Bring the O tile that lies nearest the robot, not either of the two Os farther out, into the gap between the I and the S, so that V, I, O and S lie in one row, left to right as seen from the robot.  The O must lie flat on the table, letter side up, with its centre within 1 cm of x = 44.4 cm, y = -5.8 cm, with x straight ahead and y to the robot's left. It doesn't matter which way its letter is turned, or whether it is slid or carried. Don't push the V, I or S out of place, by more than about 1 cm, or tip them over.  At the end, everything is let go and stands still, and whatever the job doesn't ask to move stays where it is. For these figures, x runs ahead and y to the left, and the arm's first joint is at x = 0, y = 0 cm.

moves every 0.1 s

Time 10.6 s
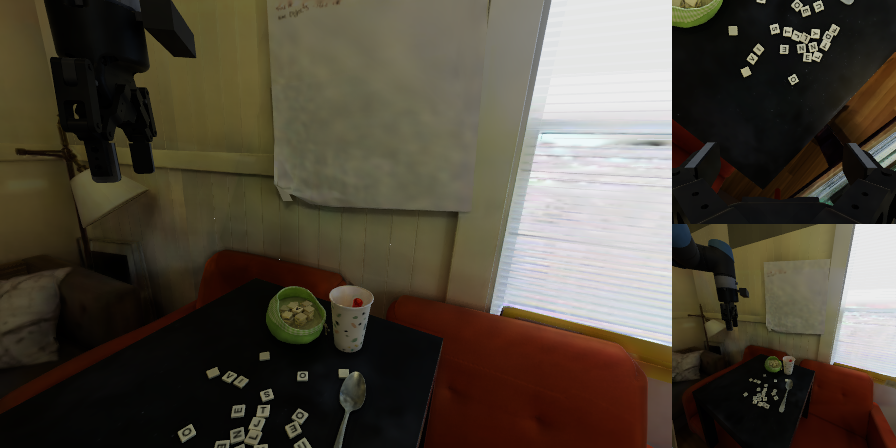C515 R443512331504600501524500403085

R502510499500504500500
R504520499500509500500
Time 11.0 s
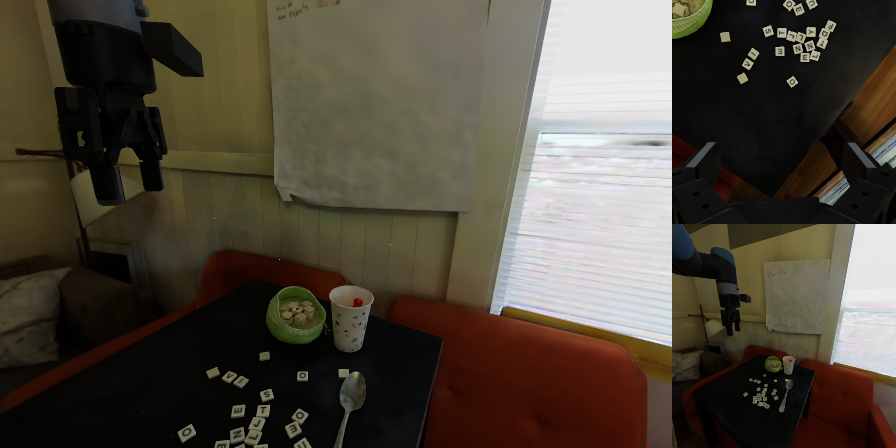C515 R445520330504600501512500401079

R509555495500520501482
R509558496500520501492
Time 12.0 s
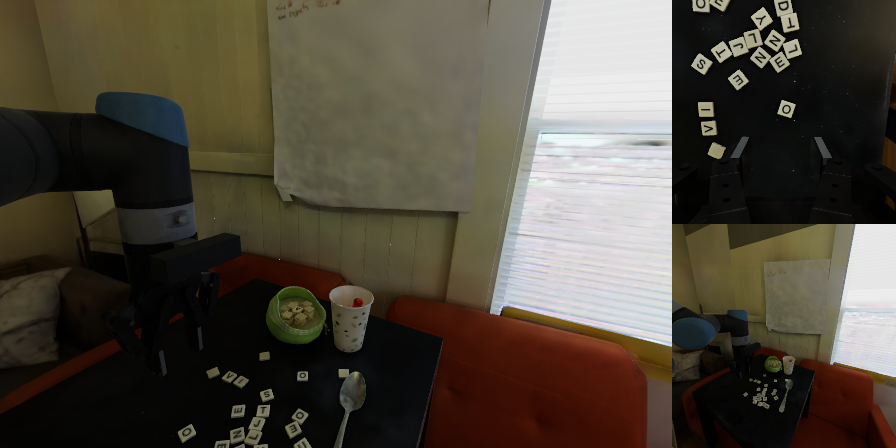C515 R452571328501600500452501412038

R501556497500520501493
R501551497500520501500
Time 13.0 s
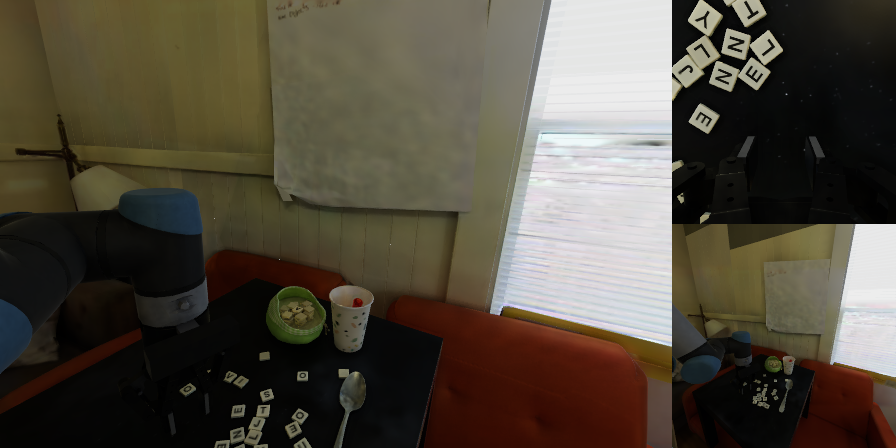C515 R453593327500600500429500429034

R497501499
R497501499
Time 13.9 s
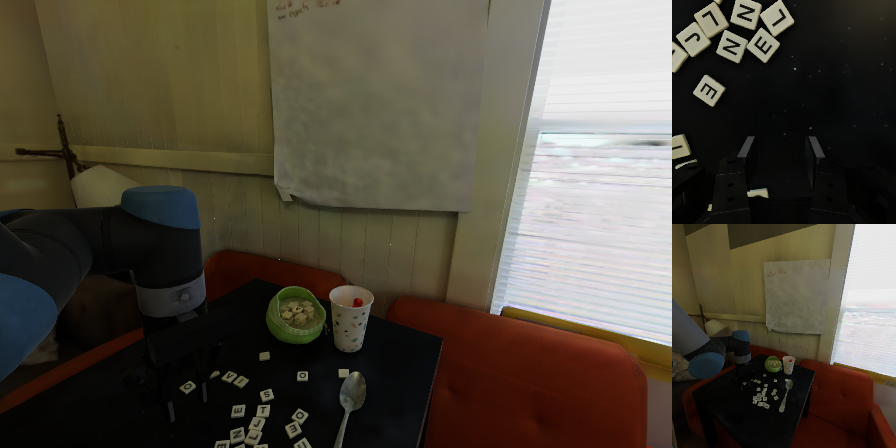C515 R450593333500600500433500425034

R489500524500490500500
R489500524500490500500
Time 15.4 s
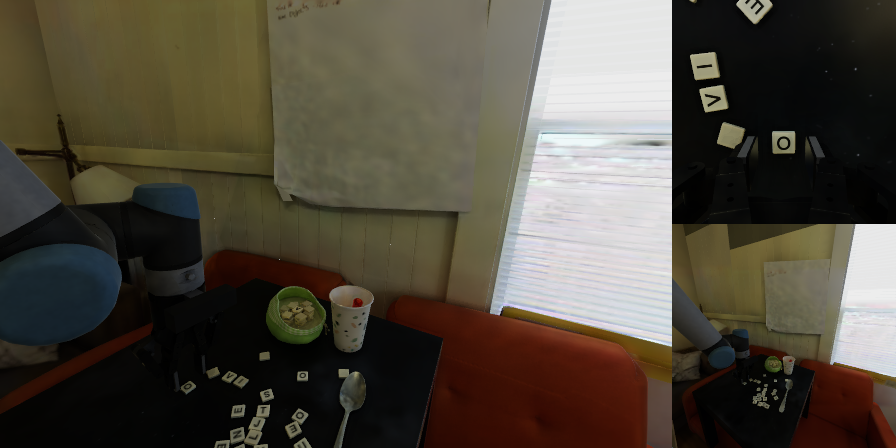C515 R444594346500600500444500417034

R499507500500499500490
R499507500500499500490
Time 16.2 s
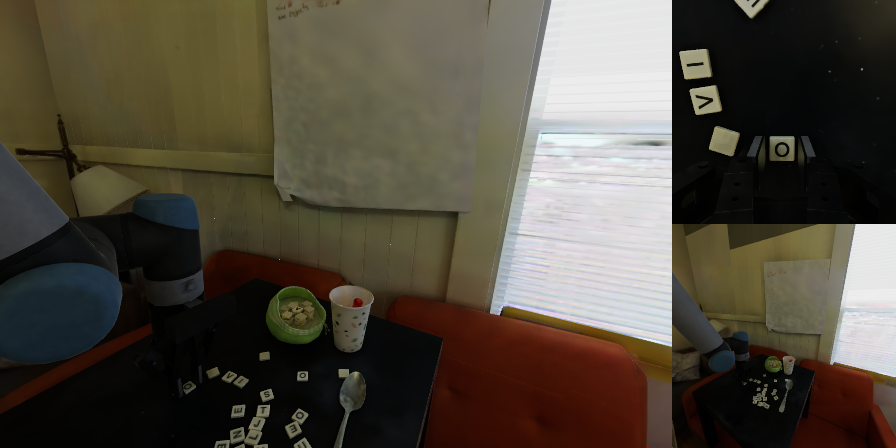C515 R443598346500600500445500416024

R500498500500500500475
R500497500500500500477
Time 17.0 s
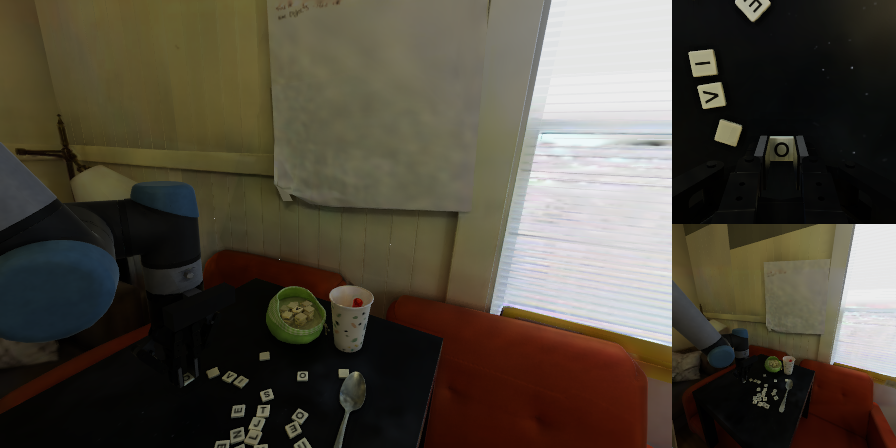C515 R443593345500600500445500416017

R501495501
R501498501
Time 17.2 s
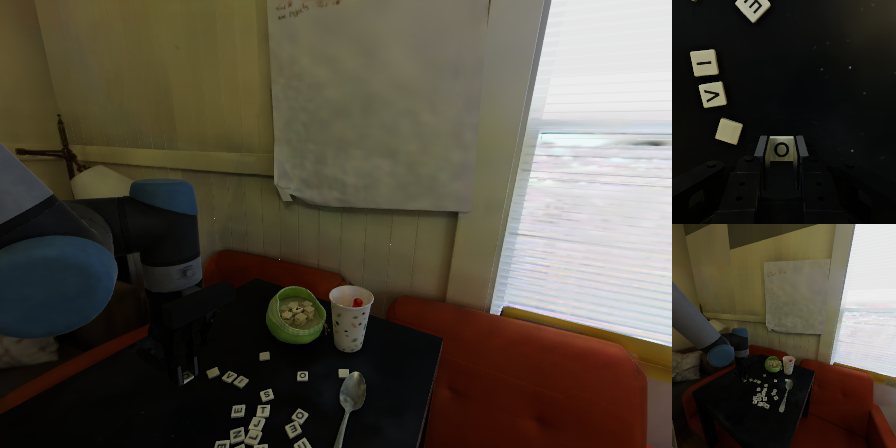C515 R443592345500600500445500416017

R501499501
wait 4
R510498500
R520497501
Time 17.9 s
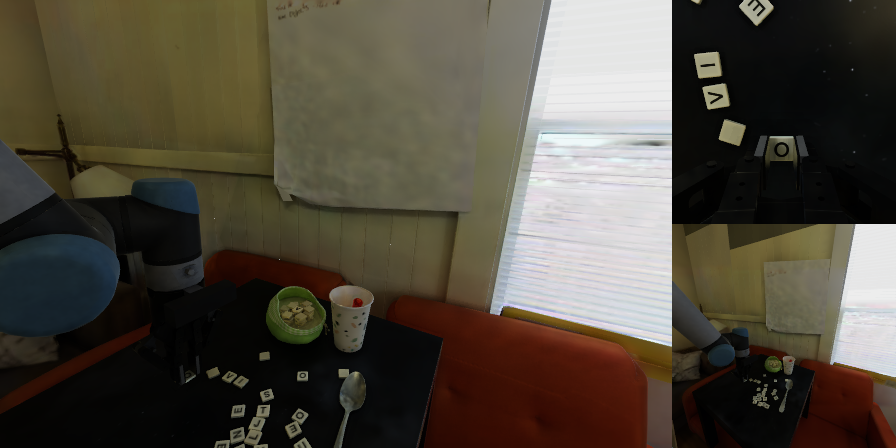C515 R445592346500600500445500416017

R530497501
R532498501500499500490
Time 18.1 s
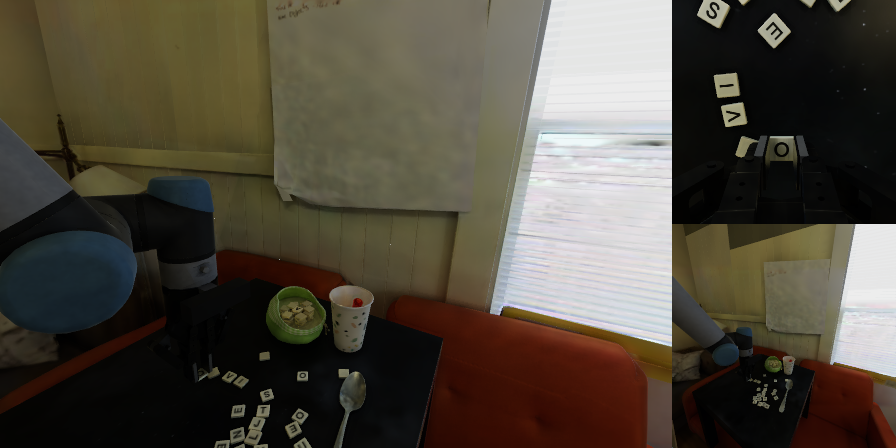C515 R450591346500600500446500416017

R534498500
R534499500
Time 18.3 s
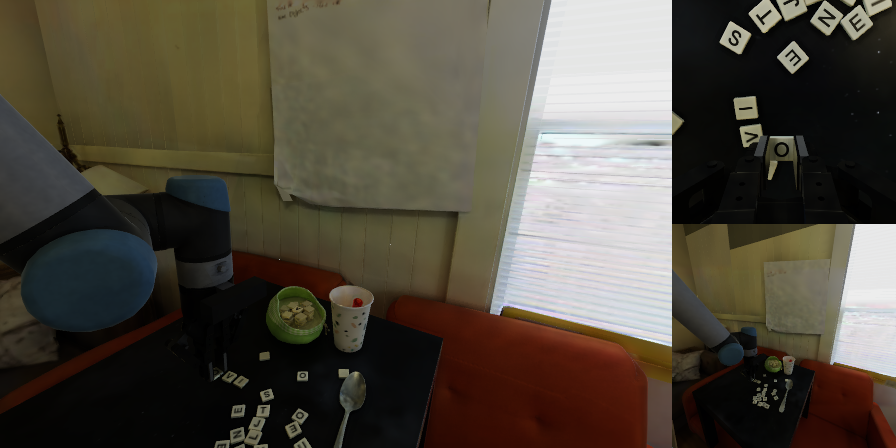C515 R456591346500600500446500416017

R534501500
R534502500500499500490
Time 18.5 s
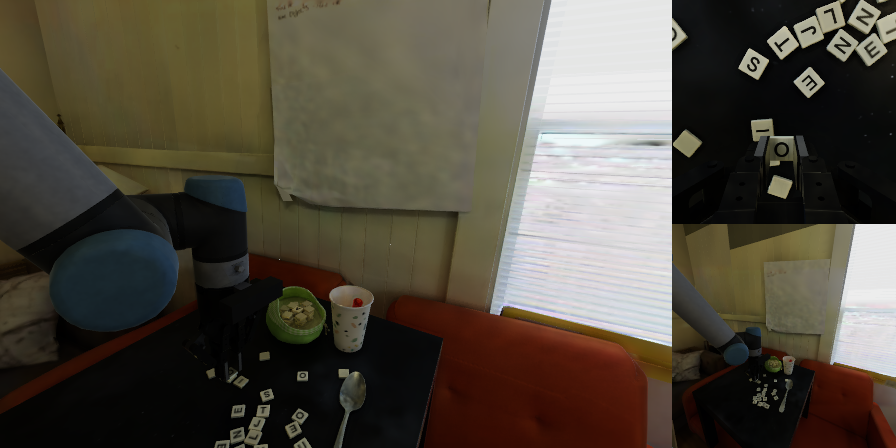C515 R462591347500600500446500416017

R529507499
R524511499
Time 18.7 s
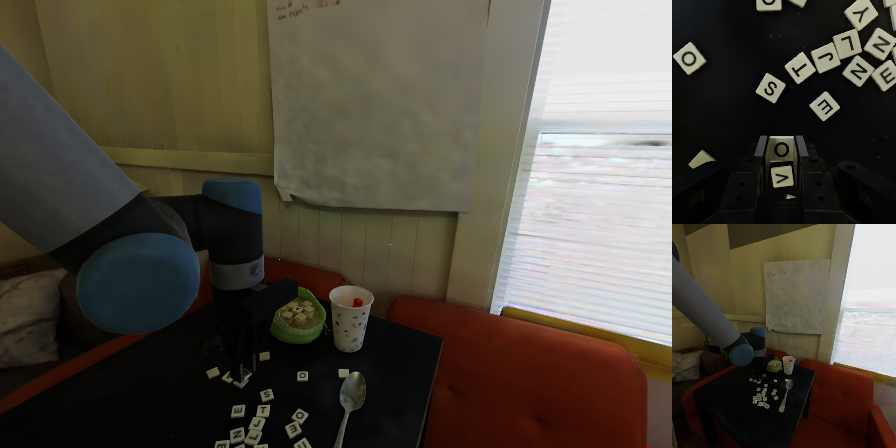C515 R467592347500600500447500415017

R513514499
R507513499
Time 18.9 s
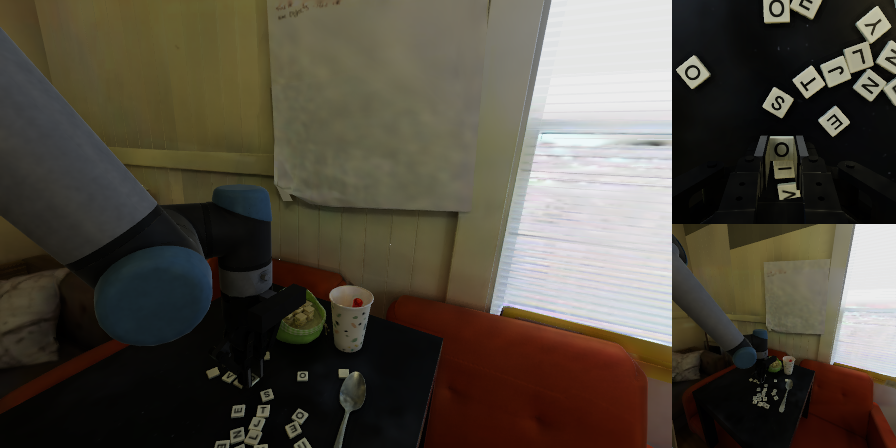C515 R470594347500600500447500415017

R501511499
R501510499
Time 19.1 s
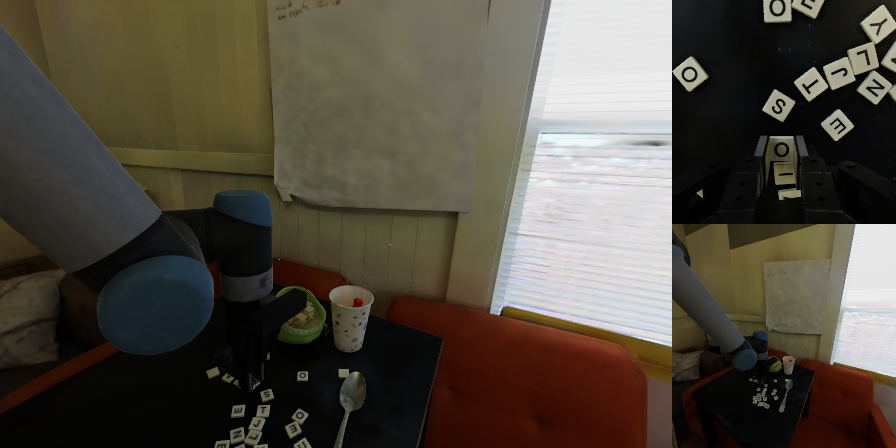C515 R470596347500600500447500415017

R500507499
R500505499
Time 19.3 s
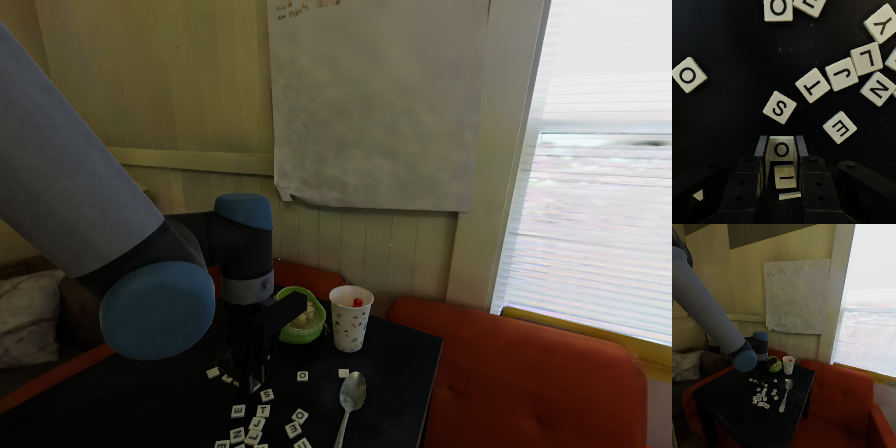C515 R470597347500600500447501415017

R500503499
R500503499
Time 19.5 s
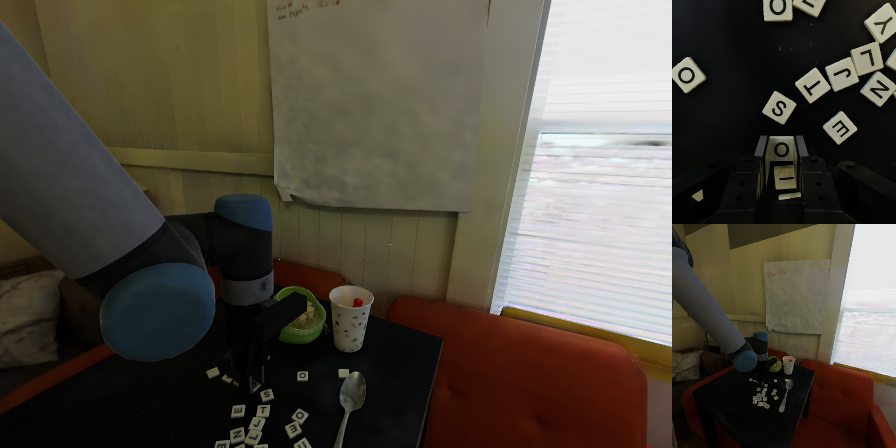C515 R470597347500600500447500415017

R500502499
hold
hold
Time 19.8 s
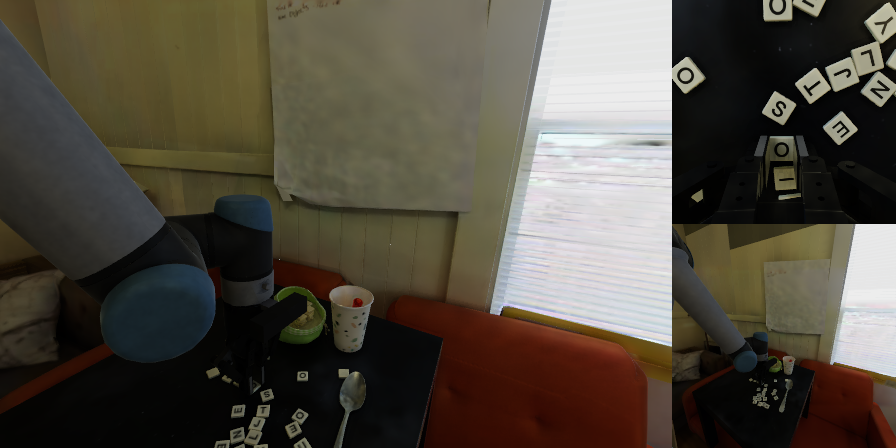C515 R470597347500600500447500415017

R500501499500499501514
R500501499500499501512
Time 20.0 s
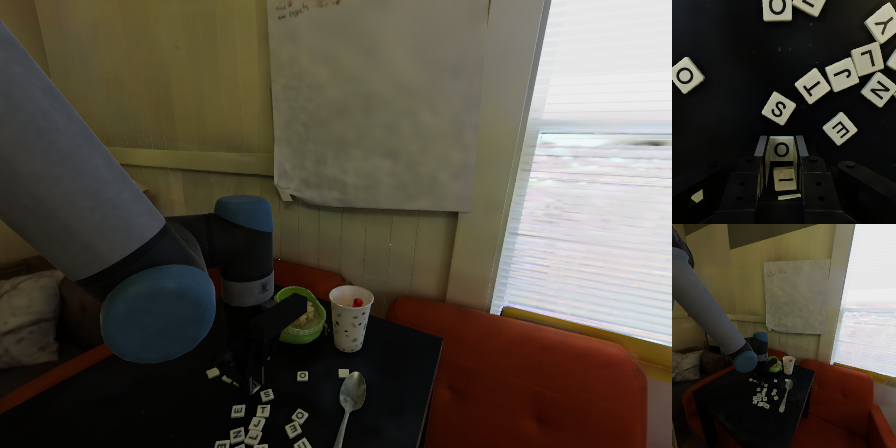C515 R470597347500600500448500415021

R500500499500499500512
hold
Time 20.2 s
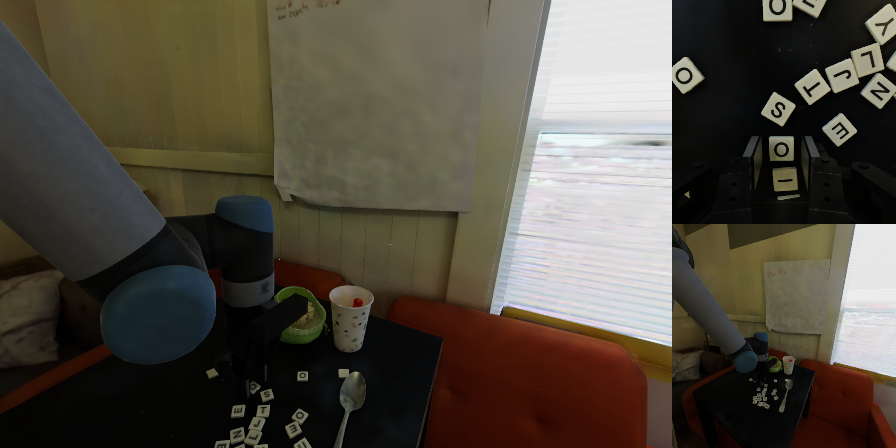C515 R470598346500600500448500415029

hold
hold
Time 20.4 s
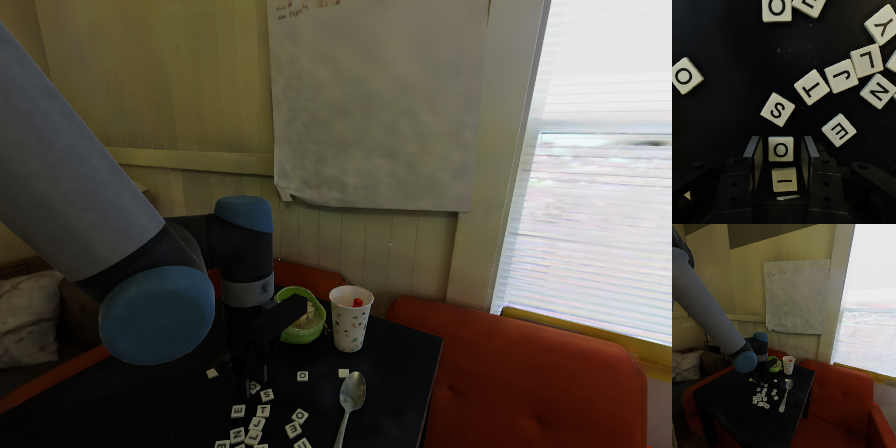C515 R470598346500600500448500415029

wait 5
R500495500
R500490500
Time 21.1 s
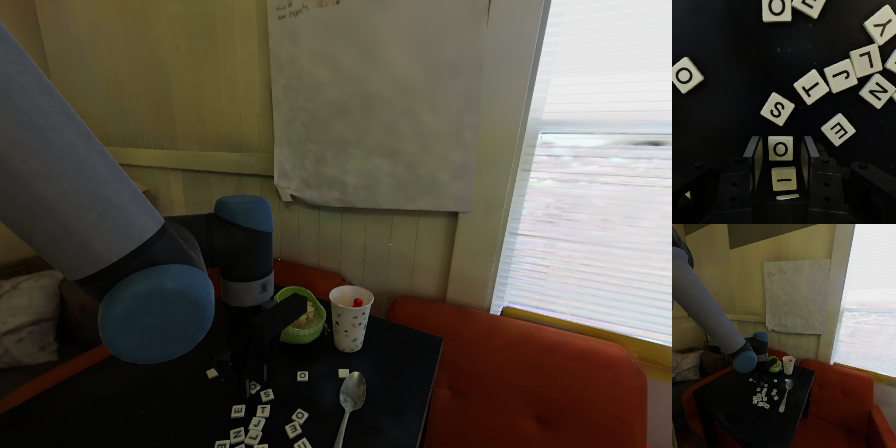C515 R470597346500600500448500415029

R500477500500500500516
R500468500500500500516
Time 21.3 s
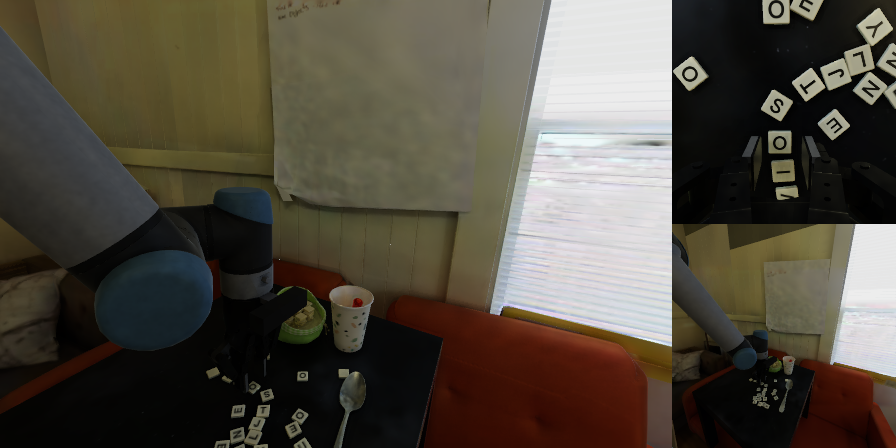C515 R470593346500600500448500415036

R501456501500500500540
R501451501500500500540
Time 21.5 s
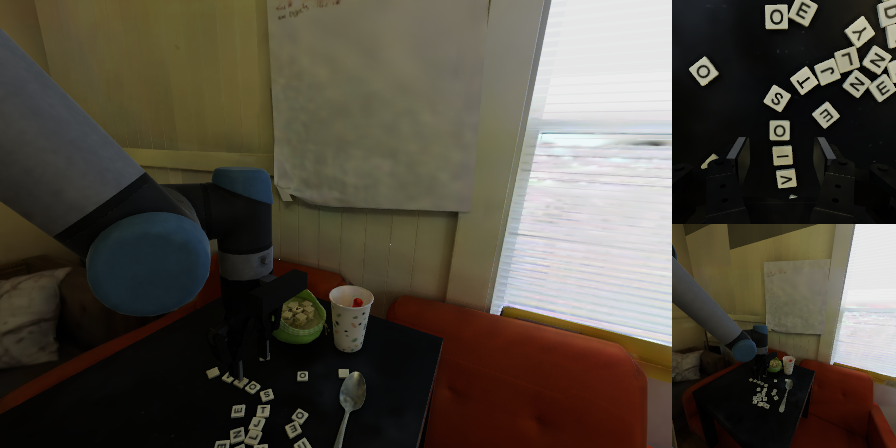C515 R470585346500600500448500415052

R501454501500500500539
R500460500500500500526
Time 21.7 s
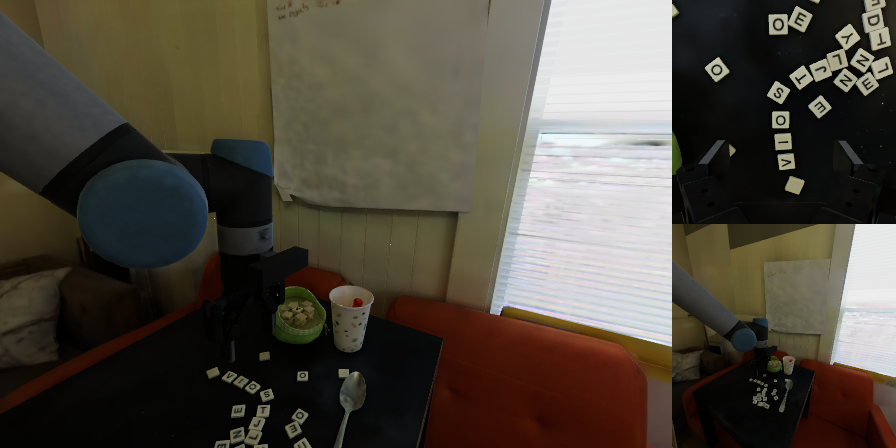C515 R470577346500600500448500415078

R501478500500500500513
R501490501
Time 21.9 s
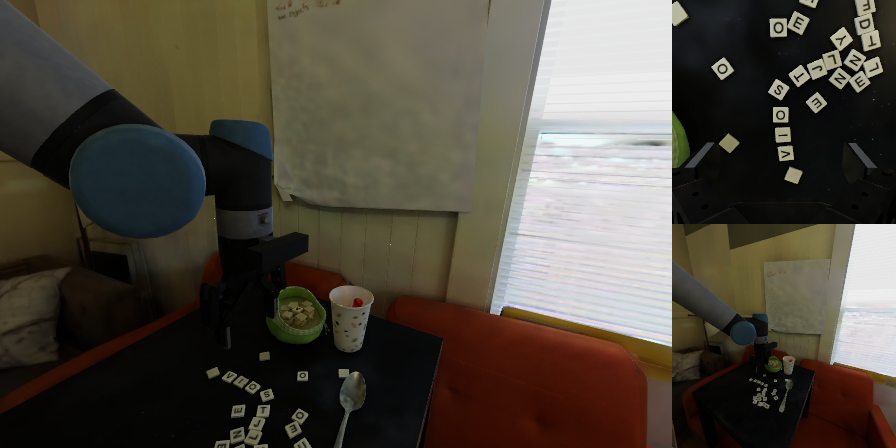C515 R470573346500600500448500415085

hold
hold
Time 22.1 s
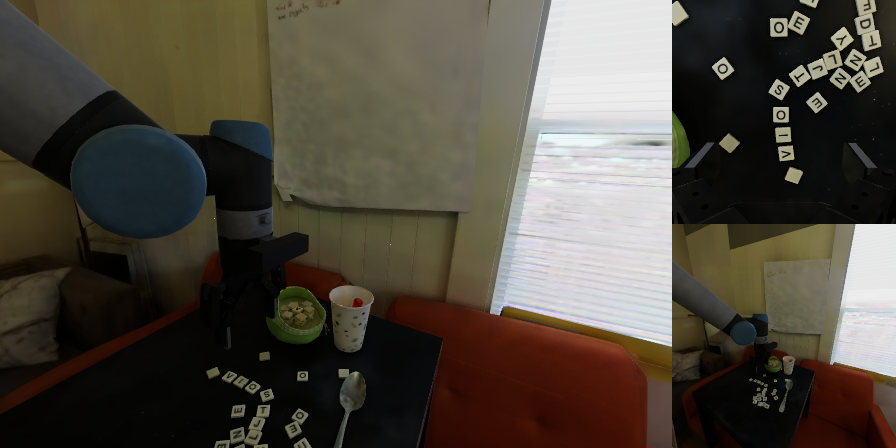C515 R470573346500600500448500415085

hold
hold
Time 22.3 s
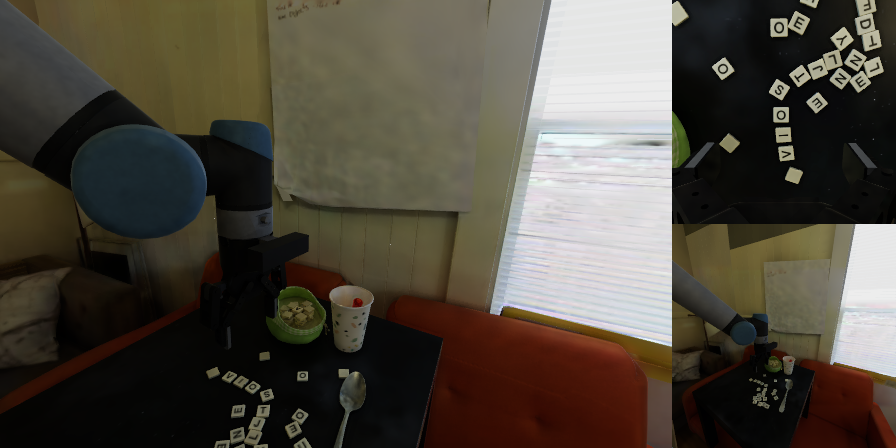C515 R470573346500600500448500415085

hold
hold
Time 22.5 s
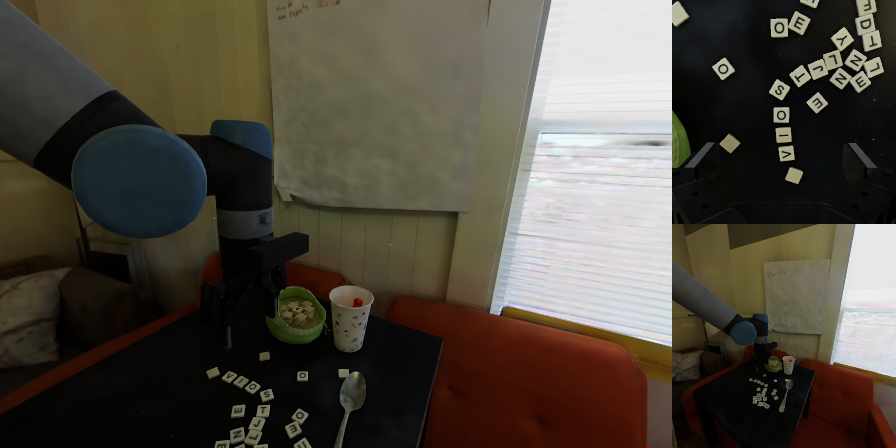C515 R470573346500600500448500415085

hold
hold
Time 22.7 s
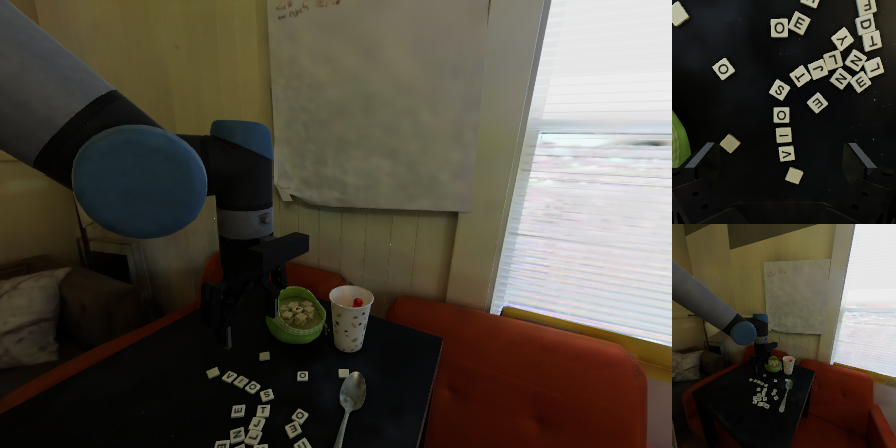C515 R470573347500600500448500415085

hold
hold
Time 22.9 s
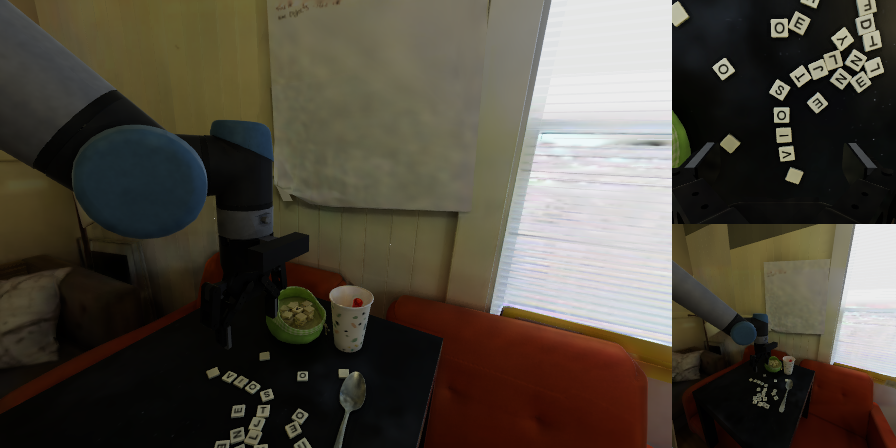C515 R470573347500600500448500415085

hold
hold
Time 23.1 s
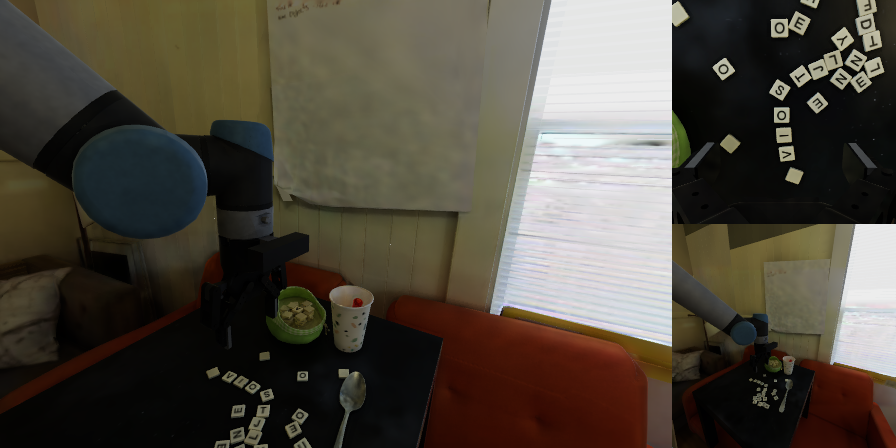C515 R470573347500600500448500415085

done
